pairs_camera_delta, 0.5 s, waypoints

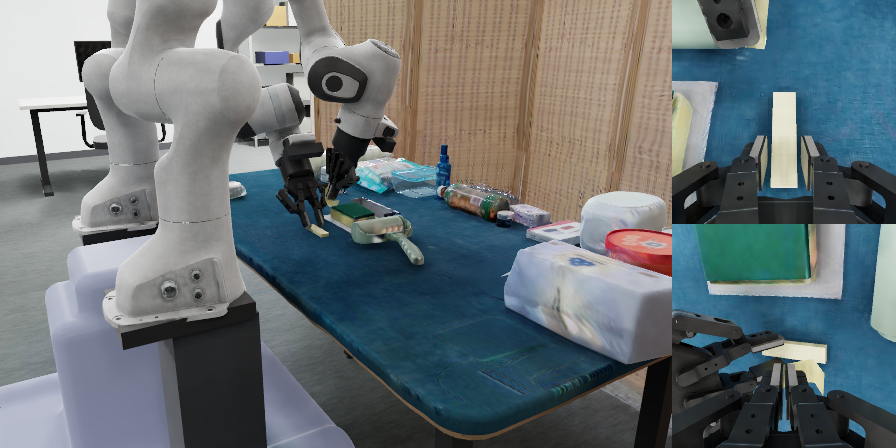R -8 -73 1249, -31 79 52, 40 61 -69, 3. L -54 -10 1306, 31 91 -27, -87 16 -46, 25. Camera 411, -1 -95 -30

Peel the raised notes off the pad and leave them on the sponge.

R: position x=+46 y=-25 z=+86 rotation rx=-0.6 ry=+0.3 rz=+0.3 grip=-2 | L: position x=-12 y=-48 z=+6 rotation rx=+0.1 ry=-0.1 rz=+0.1 grip=+11
